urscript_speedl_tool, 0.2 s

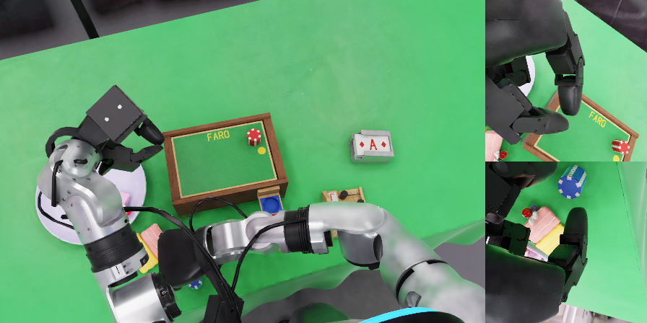R -87 738 106, 0 100 2, -93 1 -36, 39, tips 13 56 133, 12 104 127, -32 41 64. L -127 567 271, 75 66 -3, 10 -15 -98, 5, tips 7 -79 119, 7 -91 127, -39 -44 57. Camera 771, 0 92 40, 100 0 0

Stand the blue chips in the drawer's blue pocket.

speedl(in_tool([0.004, 0.000, 0.031, 0.00, 0.00, 0.00]), a=5) # right
rq_move(132) # right
set_thumb([0.000, 0.000, 0.000]) # right
set_index([0.000, 0.000, 0.000]) # right
set_middle([0.000, 0.000, 0.000]) # right
speedl(in_tool([0.000, 0.000, 0.000, 0.00, 0.00, 0.00]), a=5) # left
rq_move(247) # left
set_thumb([0.000, 0.000, 0.000]) # left
set_index([0.000, 0.000, 0.000]) # left
set_middle([0.000, 0.000, 0.000]) # left
